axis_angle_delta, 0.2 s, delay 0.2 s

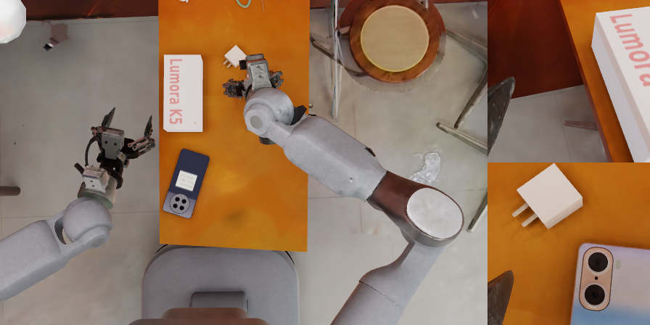R 625 -107 64, 46 12 -88, 21 -98 -2, 88. L 522 171 137, 85 -19 -49, -22 -98 0, 88. Camera 338 -90 1254, 6 0 -100, -1 -100 0

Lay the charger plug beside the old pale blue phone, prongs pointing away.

right position: 2.9 1.3 0.3; rotation: -0.05 -0.05 1.00 11.6
left position: 0.0 0.0 0.0; rotation: 0.00 0.93 0.37 0.1; gripper: 8.8
